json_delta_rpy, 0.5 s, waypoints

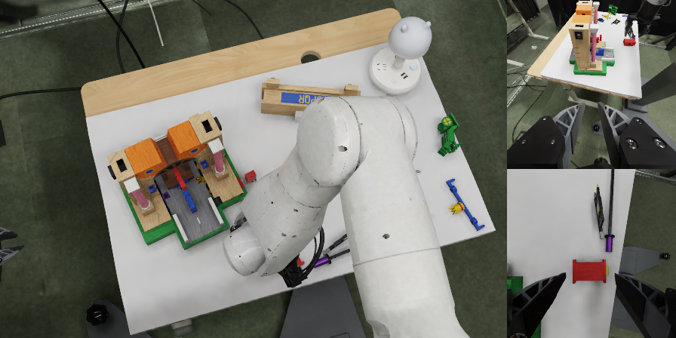R 266 -151 88, 6 -25 -97, -98 -20 -1, 79. L 389 327 222, 15 -61 -78, -97 -24 0, 21. Camera 83 -37 1230, 31 -8 -95, -26 -96 0

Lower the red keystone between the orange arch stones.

{"right": {"position": {"x": 0.4, "y": -10.2, "z": -38.7}, "rotation": {"roll": -0.1, "pitch": 0.3, "yaw": 0.1}, "grip": 1.00}, "left": {"grip": 0.28}}
